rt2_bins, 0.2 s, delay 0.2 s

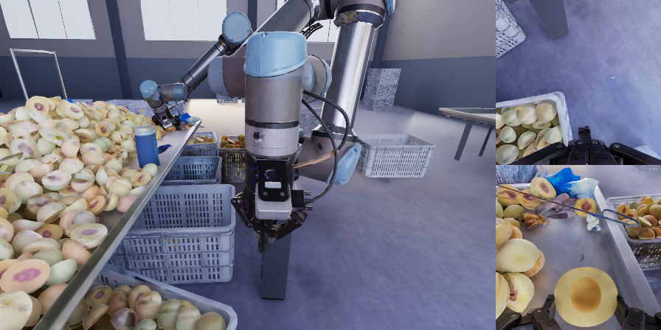R 569 -306 481, -2 -65 -76, -100 2 1, 70. L 50 656 520, 1 1 -100, -89 46 -1, 0. Camera 62 991 804, 5 -92 -38, -100 -6 1

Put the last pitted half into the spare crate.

0 128 128 132 128 128 128 55 128 128 128 128 128 128 255
